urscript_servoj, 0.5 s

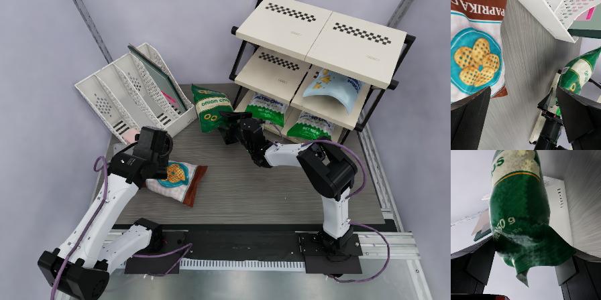R joints 41 116 63 37 12 108, 434 71 148, 84 46 -28, -36 9 -93, 73. L joints -20 55 54 -55 -25 -100, 256 259 207, 61 22 -76, 79 -11 61, 86. Camera -126 32 914, 49 3 -87, 1 -100 -2
servoj([0.7188, 2.0282, 1.1068, 0.6452, 0.2179, 1.8775]) # right
rq_move(38) # right
servoj([-0.3473, 0.9651, 0.9468, -0.9580, -0.4308, -1.7393]) # left
rq_move(0) # left

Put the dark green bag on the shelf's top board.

servoj([0.7273, 1.8862, 1.1321, 0.6319, 0.1939, 1.9594]) # right
rq_move(159) # right
